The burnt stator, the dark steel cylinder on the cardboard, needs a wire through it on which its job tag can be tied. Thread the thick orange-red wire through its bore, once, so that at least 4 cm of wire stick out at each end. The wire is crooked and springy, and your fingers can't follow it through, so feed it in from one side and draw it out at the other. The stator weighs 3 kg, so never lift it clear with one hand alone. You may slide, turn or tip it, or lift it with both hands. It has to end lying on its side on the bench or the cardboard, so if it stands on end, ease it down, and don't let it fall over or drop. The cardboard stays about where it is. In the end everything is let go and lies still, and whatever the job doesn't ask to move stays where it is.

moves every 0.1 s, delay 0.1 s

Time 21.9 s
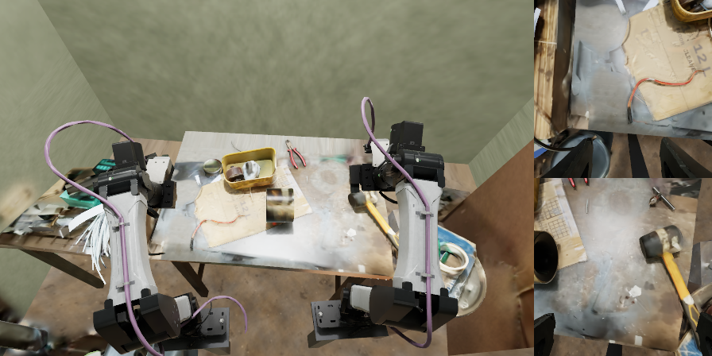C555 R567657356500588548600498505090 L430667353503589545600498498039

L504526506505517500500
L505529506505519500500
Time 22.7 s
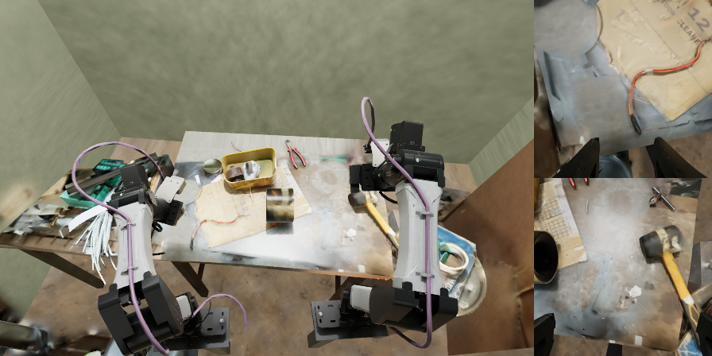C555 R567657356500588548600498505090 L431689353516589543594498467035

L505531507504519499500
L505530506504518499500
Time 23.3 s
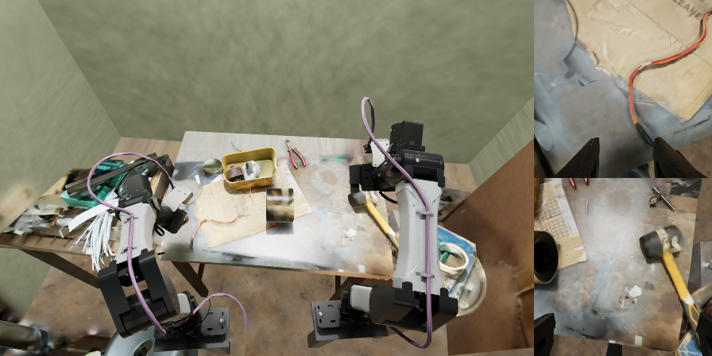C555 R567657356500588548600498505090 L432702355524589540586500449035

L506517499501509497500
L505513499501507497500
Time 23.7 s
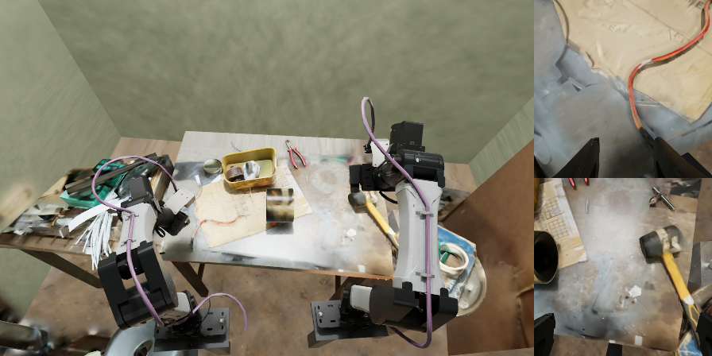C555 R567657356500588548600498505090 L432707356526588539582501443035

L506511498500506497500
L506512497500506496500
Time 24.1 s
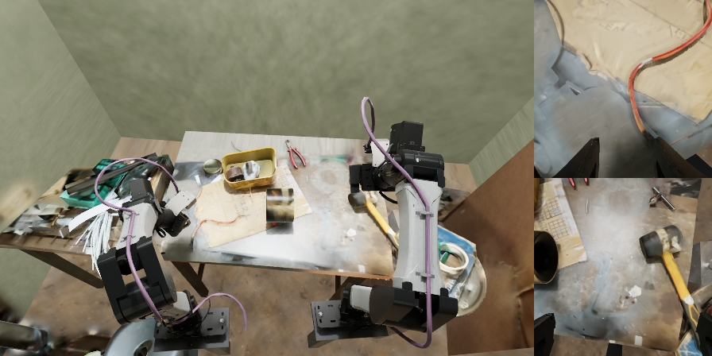C555 R567657356500588548600498505090 L432709356527588538580501440035

L506503497500502496500
L506502496500502496500
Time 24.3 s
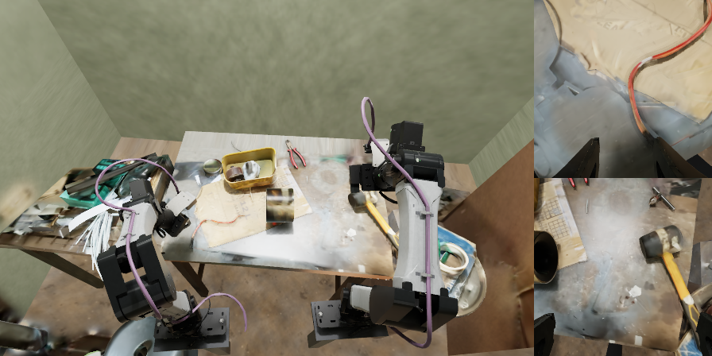C555 R567657356500588548600498505090 L432710356528588538579501439035

L506502496499502496500
L506502496499502496500
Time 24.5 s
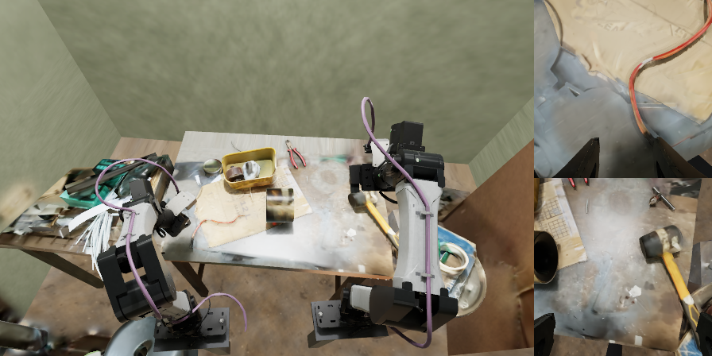C555 R567657356500588548600498505090 L432710357528588538579502439035

L505502496499501497500
L504502495499501497500
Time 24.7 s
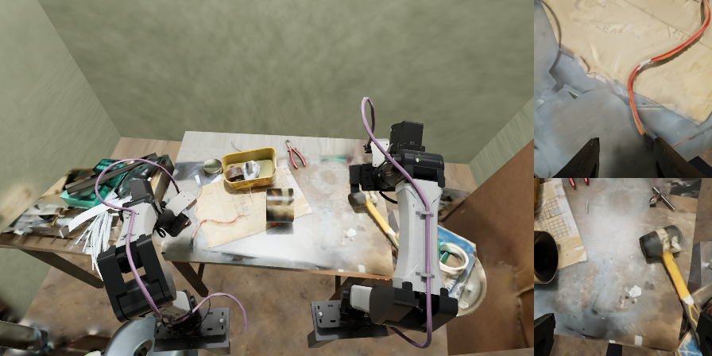C555 R567657356500588548600498505090 L432710357529588538578501438035

L503502496
L502501498
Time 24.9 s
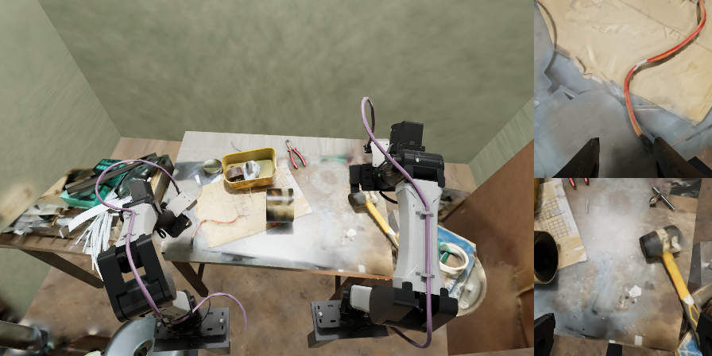C555 R567657356500588548600498505090 L433710356531587538578500438035

hold
hold
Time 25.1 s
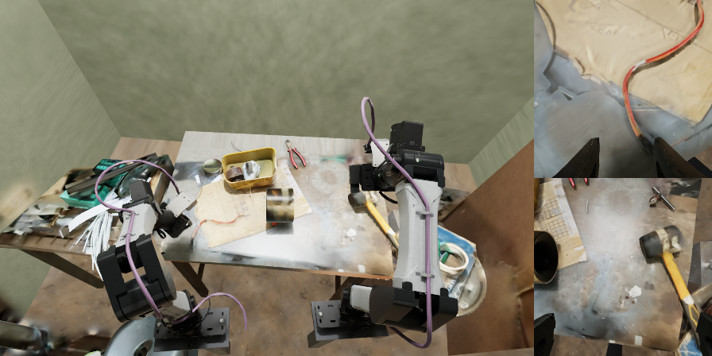C555 R567657356500588548600498505090 L433710356531587538578499438035

hold
L505514504
L509527509
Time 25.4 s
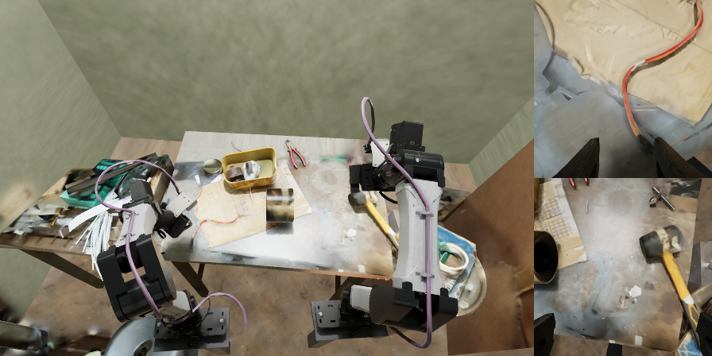C555 R567657356500588548600498505090 L433711356532587538578499437035

L507526509
L506524515501499502500
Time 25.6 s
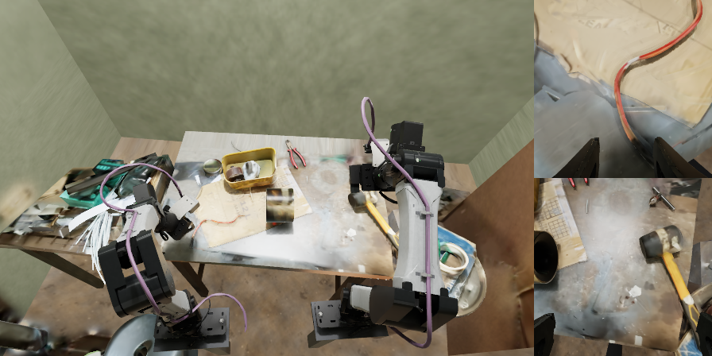C555 R567657356500588548600498505090 L436716355534588534577495437035

L502519520504499503500
L503521520504499503500
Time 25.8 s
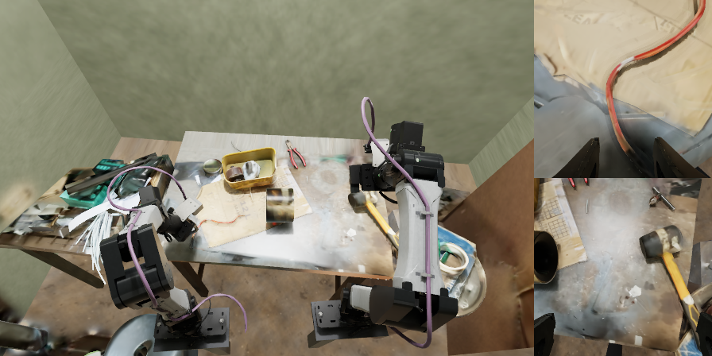C555 R567657356500588548600498505090 L437720356534588534577494436035

L500516514503498503500
L499512514503497504500
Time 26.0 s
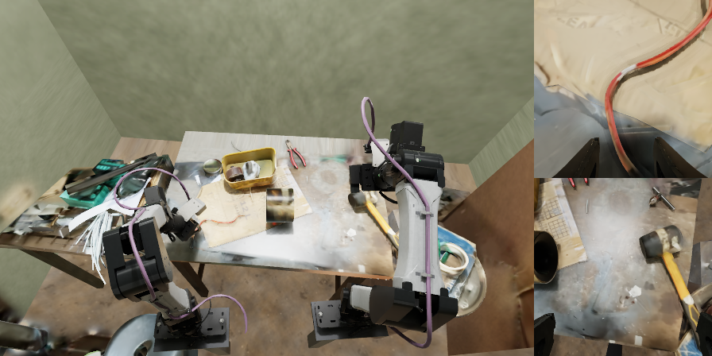C555 R567657356500588548600498505090 L438724357535588533576494435035

L498510514503497504500
L499512513503498504500
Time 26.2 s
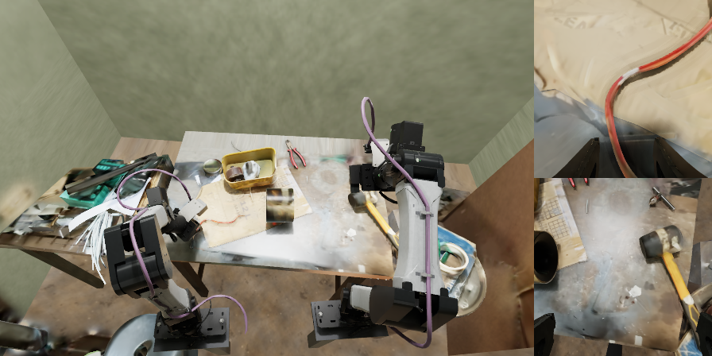C555 R567657356500588548600498505090 L439725359535587534576495435035

L499512510502498503500
L498509510502498503500
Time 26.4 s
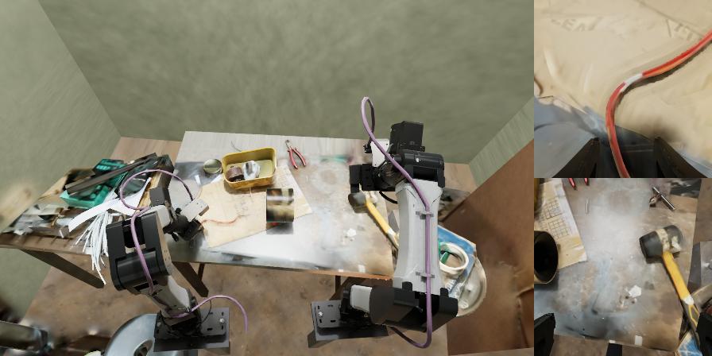C555 R567657356500588548600498505090 L440727360534588534576495435035

L498507511502498503500
L498508510502498503500
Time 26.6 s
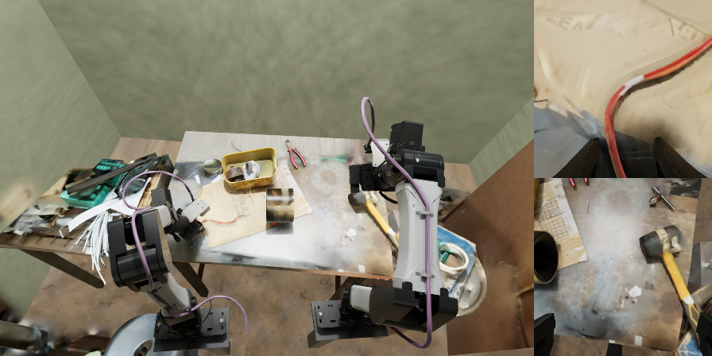C555 R567657356500588548600498505090 L440729360535587534576495435035

L498508509502498503500
L498506508502498503500
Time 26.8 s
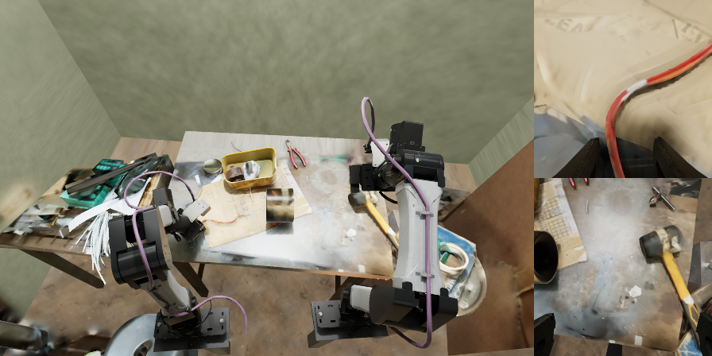C555 R567657356500588548600498505090 L440730361535587534576495435035

L497504507501498503500
L497502506501498503500
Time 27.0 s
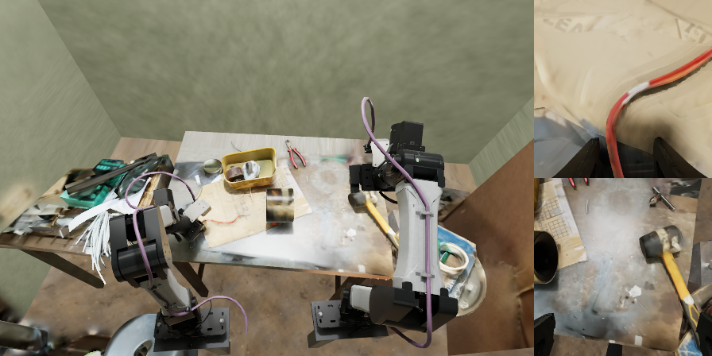C555 R567657356500588548600498505090 L440731361534587535576496435035

L496503505501498503500
L497503505501498503500
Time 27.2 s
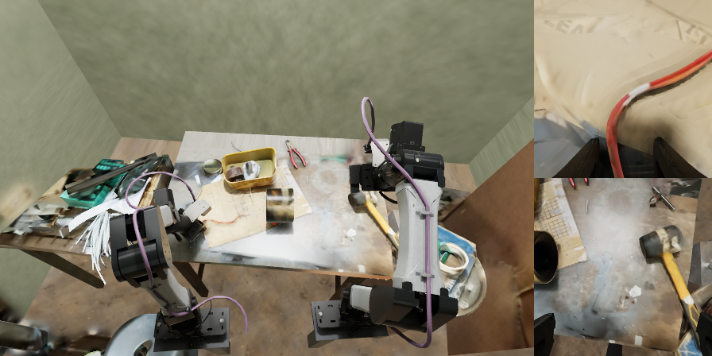C555 R567657356500588548600498505090 L440731361534587535576496435035

L497502505501498503500
L496502505501498503500
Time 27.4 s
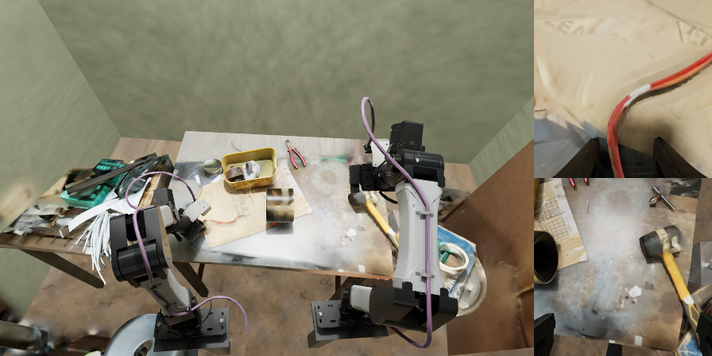C555 R567657356500588548600498505090 L441731362534587535576496436035

L496502503500499503500
L496502502
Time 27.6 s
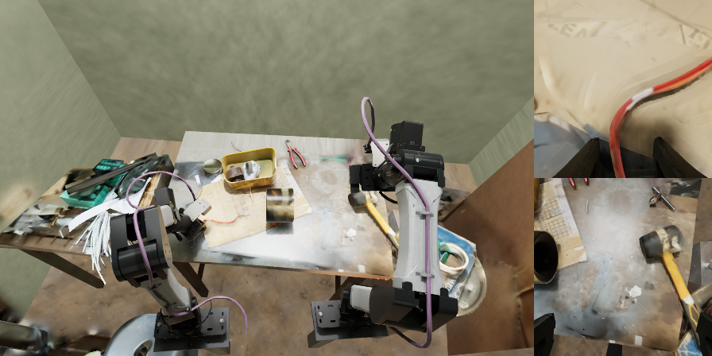C555 R567657356500588548600498505090 L441731362534587536577496436035

L497502502
L499501500
L501500498
hold
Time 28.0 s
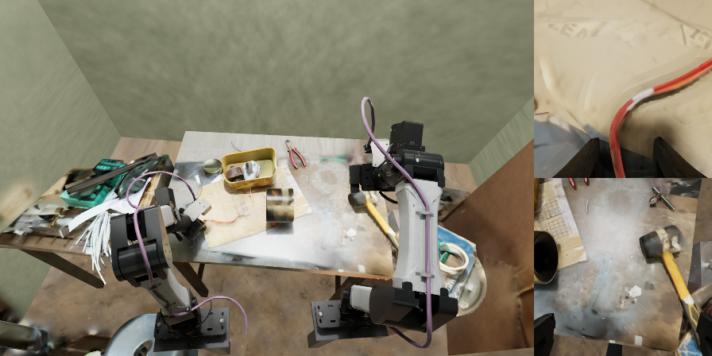C555 R567657356500588548600498505090 L441731362534587536577496436035

hold
L499501498500500502466
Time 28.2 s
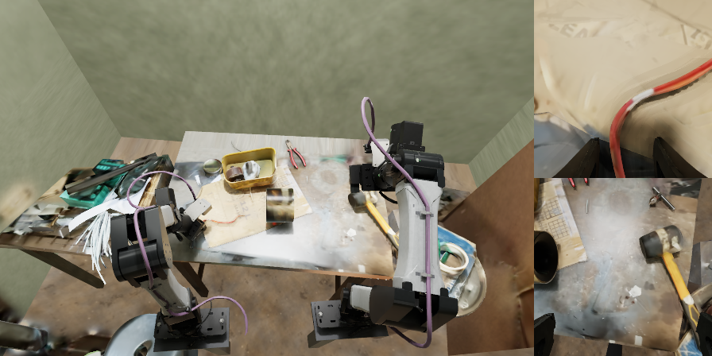C555 R567657356500588548600498505090 L441731362533587536577497436035

L499501498500500502466
L500500496499500501485
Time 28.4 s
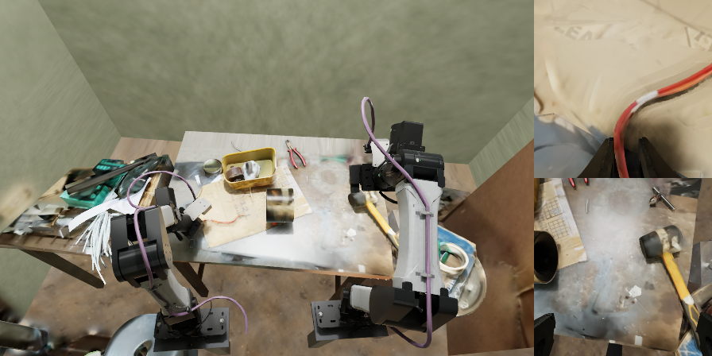C555 R567657356500588548600498505090 L440731363532587537577499437010

L502500493
L502500493
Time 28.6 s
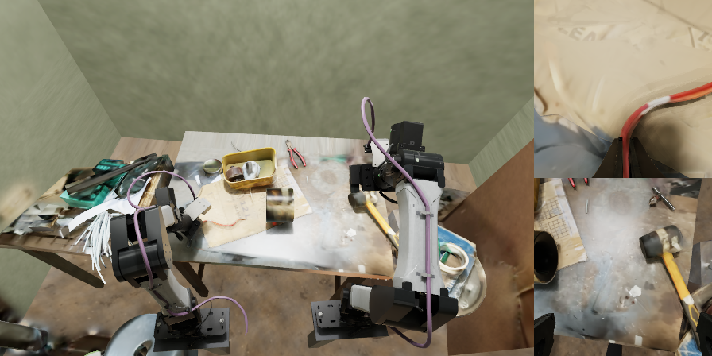C555 R567657356500588548600498505090 L440731363531587537577499437004

L502500494
R496507502501495501460 L502485494498501498497
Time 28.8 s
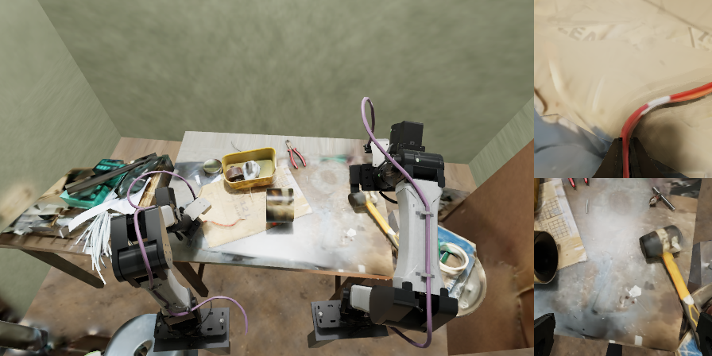C555 R567657356500588548600498505090 L440731363531587537577499437004

R491514505502490501460 L503470495498502496496
R487519507503485502473 L503455497499503494496
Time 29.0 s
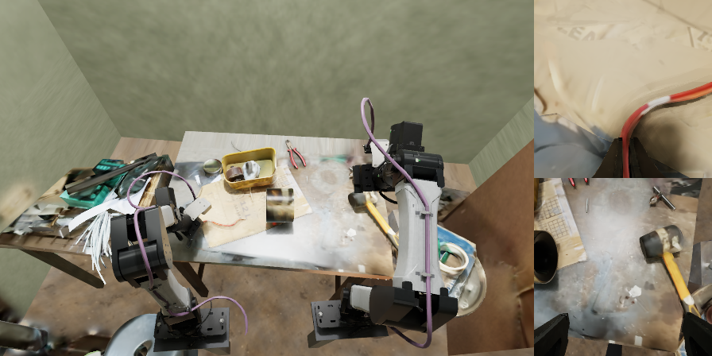C555 R567659356499588547600498506061 L440730362532588536577498437004

R482520511505479503493 L507447509502506488496
R479520514508475504500 L511447516503509482497
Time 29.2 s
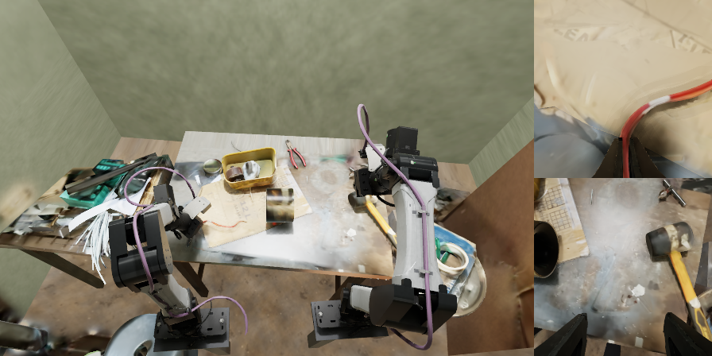C555 R566663356495589545599499512046 L441725362534588534577496436004

R476522515509472505500 L517465520502511477496
R475522516510471505500 L523481521501513474496
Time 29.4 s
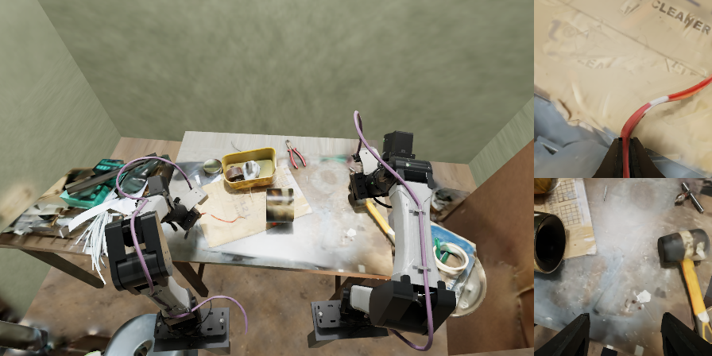C555 R563669357488589545597501523045 L441717367540584536574493434004

R476518516511473505500 L527501522500512474496
R478516516510474504500 L528508525501511476496
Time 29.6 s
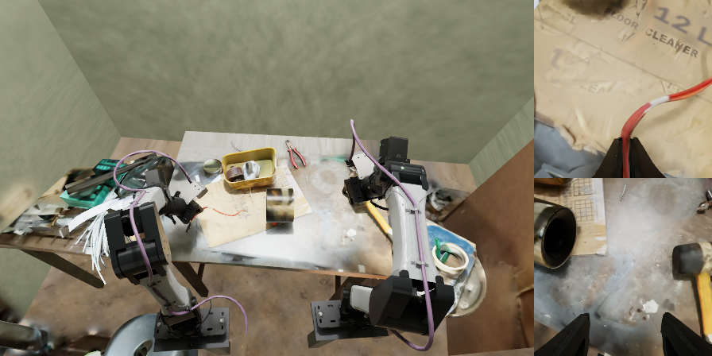C555 R561674359480587545594503535045 L443717371551580533570484430004

R480514515509477504500 L525506527504509479496
R479518515508476505500 L517496521506506485496
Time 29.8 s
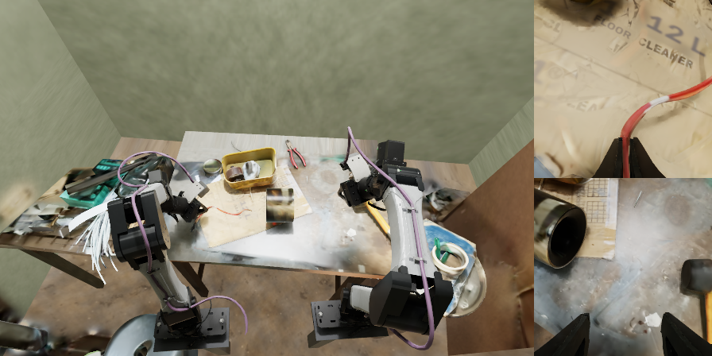C555 R559677360474585545589503545045 L446722373560575528565475428004

R477522514508474505500 L511488515507504490496
R475525514508472506500 L506483510507503494496
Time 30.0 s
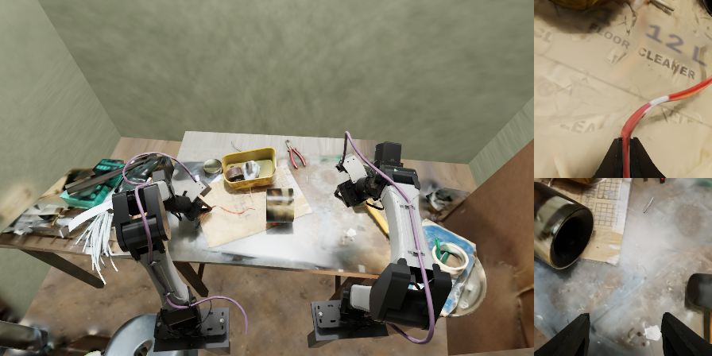C555 R557681362468584544584503554045 L448724375565571527562471427004

R474526514508471506500 L504484509506502495496
R473526514508470506500 L503486508505502496496
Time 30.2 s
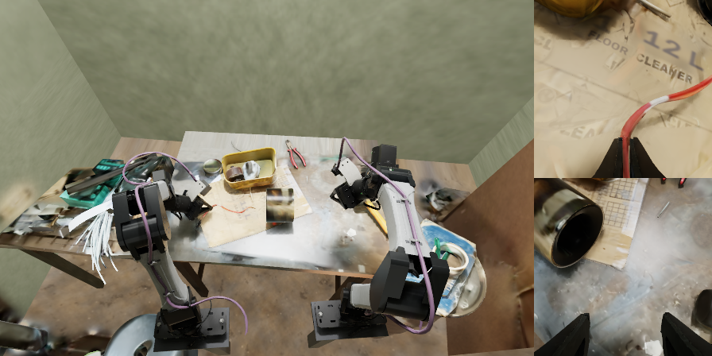C555 R555686364462583541577504564045 L449723376566570527561471426004

R471526513509469507500 L503487508505502496496
R471526512509469507500 L503489506504502497496
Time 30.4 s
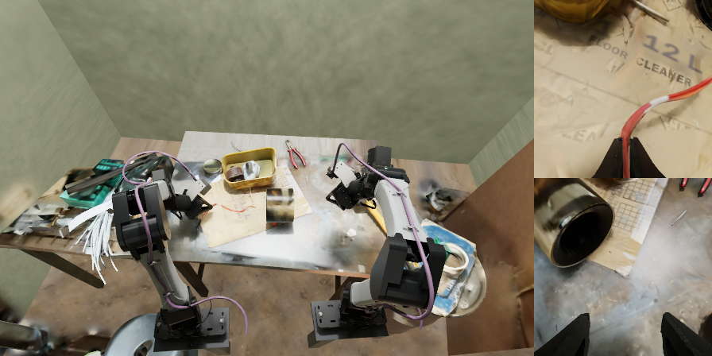C555 R552691367455581537568504573045 L449722377567569528560472425004

R471526510509470507500 L502493502502501498496
R477515506507477506500 L501497499
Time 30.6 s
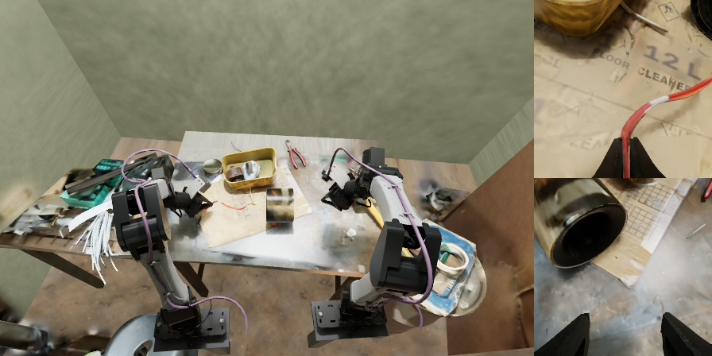C555 R549697369449580532557504582045 L449720378568567530559473424004

R479513505506479507500 L501498498
R480511504506480507500
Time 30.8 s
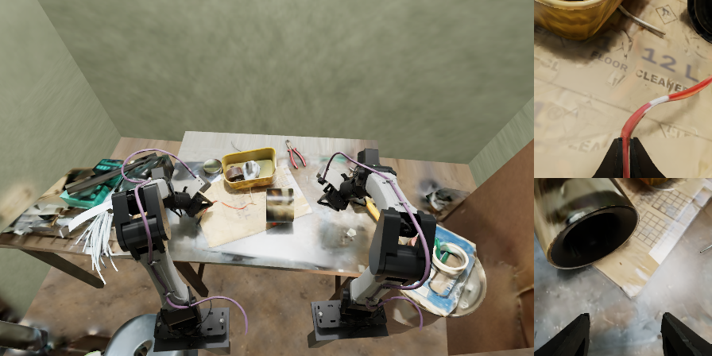C555 R547701371444578528548503588045 L450720378569566529559473424004

R480513505505481507500
R483505505505485506500
